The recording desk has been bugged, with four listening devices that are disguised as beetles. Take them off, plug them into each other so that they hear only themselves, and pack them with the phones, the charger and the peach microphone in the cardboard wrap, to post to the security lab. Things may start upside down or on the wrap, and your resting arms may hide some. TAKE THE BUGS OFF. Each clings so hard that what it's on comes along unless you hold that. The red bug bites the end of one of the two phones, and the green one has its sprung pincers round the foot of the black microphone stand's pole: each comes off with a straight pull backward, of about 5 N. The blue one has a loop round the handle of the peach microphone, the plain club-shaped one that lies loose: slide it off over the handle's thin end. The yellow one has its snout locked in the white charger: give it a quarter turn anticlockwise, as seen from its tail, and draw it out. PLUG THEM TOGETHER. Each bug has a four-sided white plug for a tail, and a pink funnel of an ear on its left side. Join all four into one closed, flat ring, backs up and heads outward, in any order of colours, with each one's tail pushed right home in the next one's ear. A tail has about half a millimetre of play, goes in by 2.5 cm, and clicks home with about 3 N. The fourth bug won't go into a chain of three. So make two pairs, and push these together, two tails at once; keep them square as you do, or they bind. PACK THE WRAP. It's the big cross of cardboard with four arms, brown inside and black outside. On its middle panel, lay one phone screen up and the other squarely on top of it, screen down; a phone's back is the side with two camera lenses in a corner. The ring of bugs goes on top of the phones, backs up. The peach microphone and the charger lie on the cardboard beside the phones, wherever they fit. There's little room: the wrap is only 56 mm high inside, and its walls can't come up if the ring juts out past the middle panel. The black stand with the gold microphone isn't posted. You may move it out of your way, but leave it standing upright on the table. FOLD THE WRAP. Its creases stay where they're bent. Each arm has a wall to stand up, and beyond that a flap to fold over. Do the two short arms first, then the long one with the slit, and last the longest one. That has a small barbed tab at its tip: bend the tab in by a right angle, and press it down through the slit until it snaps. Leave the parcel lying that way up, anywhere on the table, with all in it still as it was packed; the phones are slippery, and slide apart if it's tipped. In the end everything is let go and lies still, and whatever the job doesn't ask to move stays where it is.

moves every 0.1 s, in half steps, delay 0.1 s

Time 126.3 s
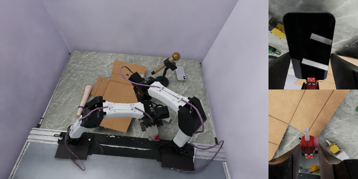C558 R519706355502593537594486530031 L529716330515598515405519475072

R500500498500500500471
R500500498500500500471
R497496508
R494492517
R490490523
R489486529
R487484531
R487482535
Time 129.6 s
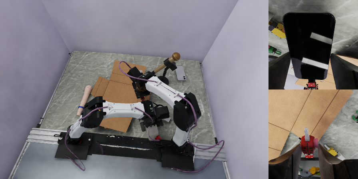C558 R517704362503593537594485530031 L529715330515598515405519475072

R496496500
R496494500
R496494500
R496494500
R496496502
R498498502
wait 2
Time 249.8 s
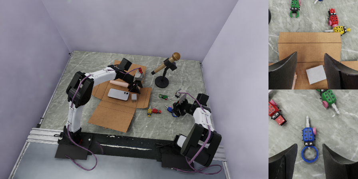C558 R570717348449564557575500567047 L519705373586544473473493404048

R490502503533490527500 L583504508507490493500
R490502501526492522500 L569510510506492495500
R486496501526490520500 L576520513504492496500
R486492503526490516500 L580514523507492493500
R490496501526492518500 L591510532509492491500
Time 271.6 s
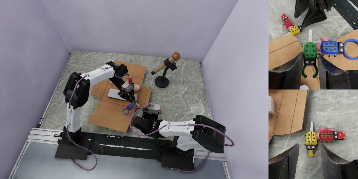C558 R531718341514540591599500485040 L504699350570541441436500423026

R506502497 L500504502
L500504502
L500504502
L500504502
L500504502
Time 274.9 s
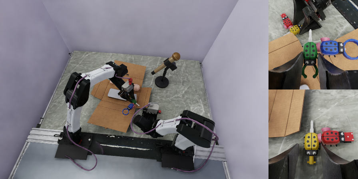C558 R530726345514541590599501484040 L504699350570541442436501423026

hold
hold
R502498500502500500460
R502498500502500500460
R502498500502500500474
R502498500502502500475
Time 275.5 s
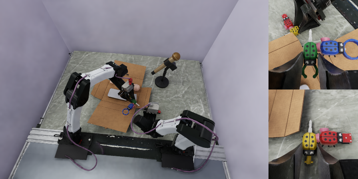C558 R531726345514541590599501484026 L504699350570541442436501423026

R502498500500502500475
R502480500
R502460500
R502444500
R494432503502500502490
R488442501502492502490
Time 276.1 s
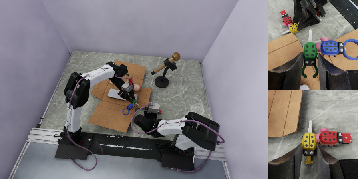C558 R532723344514542590599500485026 L504699350570541442436501423026

R489460495502486498490
R487468485499472494490
R482472478499460494490
R475470470497450494490
R465464471500442496490
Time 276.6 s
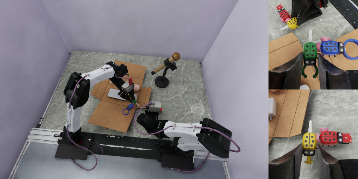C558 R532716343505541591600500494026 L504699350570541442436501423026

R457462470500438496490
R455466466499436494490
R456468464499434492490
R458472462499434490490
R464478459499432488490
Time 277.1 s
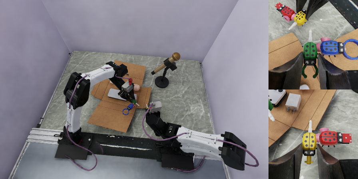C558 R526708338475539589596501527026 L504699350570541442436501423026

R468482459497434486490
R468484457497434486490
R464482455497432488490
R462474455499434492490
R460466458500438496490
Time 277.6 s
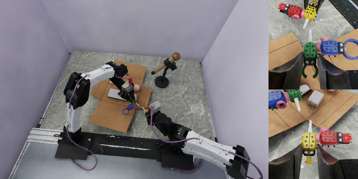C558 R524705333450542576583496556026 L504699350570541442436501423026

R455456468502446500490
R452450480502456504490
R459452488505468508490
R461458496505478508490
R462458502505484510490
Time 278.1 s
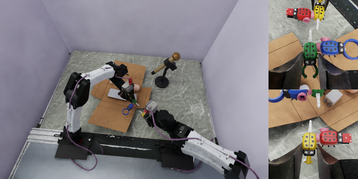C558 R521705329438548562568494573026 L504699350570541442436501423026

R461454510507488511490
R459450516509490513490
R457442518512492517490
R461434518512492521490
R463432515514494521490
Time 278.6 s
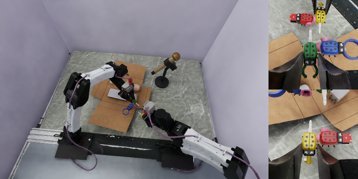C558 R519708329438552559566494575026 L504699350570541442436501423026

R467432513514494521490
R467436511514494519490
R467436509512492519490
R469438509512492519490
R471442509512494517490
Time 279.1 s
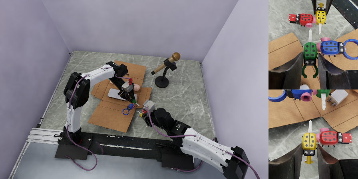C558 R518706330437550559566494575026 L504699350570541442436501423026

R480462504507494511490
R490486501502496504490
hold
R500506496
R502504498
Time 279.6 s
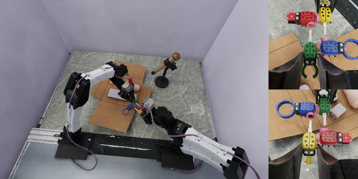C558 R515700331432543559564495577026 L504699350570541442436501423026

R504504498
R504506500
R504506500
R502508498
R502506498
R502506498
R504504500
R504504500 L502500498502500498490
R502506500 L504500496504502496490
R502506498 L505500493503504494490
R502506498 L505500489505506491490
R502504498 L505500489503504494490
R502504500 L505498489501504494490
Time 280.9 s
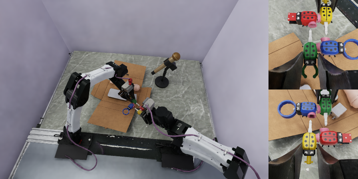C558 R515700331432543559564495577026 L504700350570541442435503424026

L505496489
L505494489
L505494489
L503494490
L503494492
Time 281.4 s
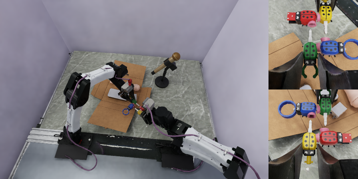C558 R515700331432543559564495577026 L504700350570541442435504424026

L503492494
L504492496
L504492496
L502494498
L502494498
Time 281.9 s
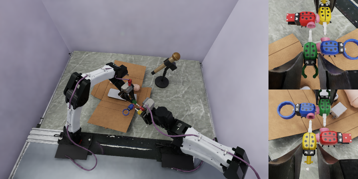C558 R515700331432543559564495577026 L504700350570540441434504425026

L500496500
L500496500
L500496500
L500496500
hold
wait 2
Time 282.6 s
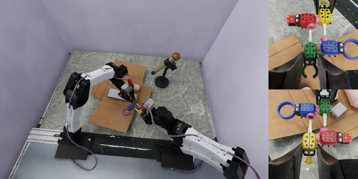C558 R515700331432543559564495577026 L504699350570540441434505425026

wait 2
L502502498
L505502493
L507502491
L509498489
L513498491
L515498489
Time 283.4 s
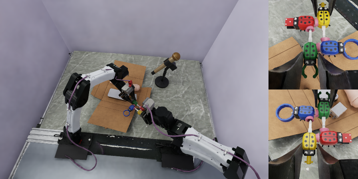C558 R515700331432543559564495577026 L506700348570540441434506425026

L517500488
L519500486
L521500486
L523498484
R494484505505500506490 L522490482496500496490
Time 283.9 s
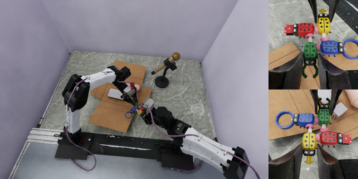C558 R515700330432543559563495577026 L509700345570540441434506426026

R487466511509500513490 L524484476491504493490
R479450516514500517490 L527474467489506489490
R474438519518498522490 L532468461487510485490
R470428521521498526490 L534464455484510483490
R466414523525498530490 L535458448482512482490
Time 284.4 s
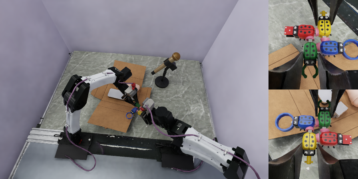C558 R515700330432544558563496577026 L510700344570540441434505425026

R468418523525498528490 L532460453482510484490
R468418523523498528490 L532460453484512481490
R468418523523500528490 L532460453484512481490
R470420523523500528490 L530462455484510483490
R470418523523500528490 L530462455484510483490
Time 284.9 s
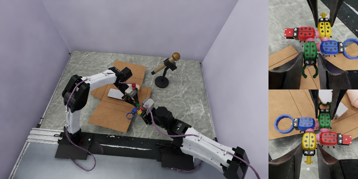C558 R514700330431543558563496577026 L510700344570539441434505425026

R470418525523500528490 L530462455484510483490
R476438520518500522490 L523470466489508487490
R481452516514500517490 L520476474491508489490
R485460513511500515490 L516480478493506491490
R485462513511500513490 L516480478493506493490
R487470509509500511490 L513484485495504494490
R491478507507500509490 L511486489495504494490
R493482507507500507490 L507490491498502496490
R497488506505502506490 L505492493
R496496504502502502490 L504494498500500498490
R500500502500502500490 L502496502500500500490
R502506502 L500498504502500502490
R502502504
R502502502
R502504502
R502504504
R502506504
R502504504
R502502502
R504502502
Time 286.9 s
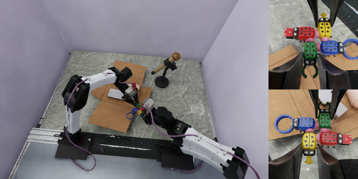C558 R514700331431543559563495577026 L510700344570540441434505425026

R504504502
R504506502
R504508500
R504506500
R504504500
R504504500 L502502500498500498514
R502504500 L500502500498500498510
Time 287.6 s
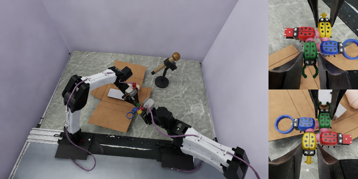C558 R514700331431542560564495577026 L510699344570541441434505425026

R502504500 L500502498498500498509
hold
R494488501
R492484501
R492486501 L496502504
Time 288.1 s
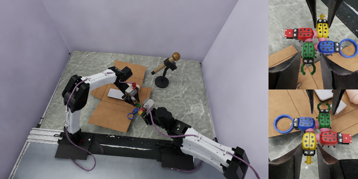C558 R516702331433545560565494576026 L510699344570540441434505425035

R492488501 L493500507
R492488501 L487498511
R492486501 L481494516
R492486501 L469486529
R494488501 L458484542
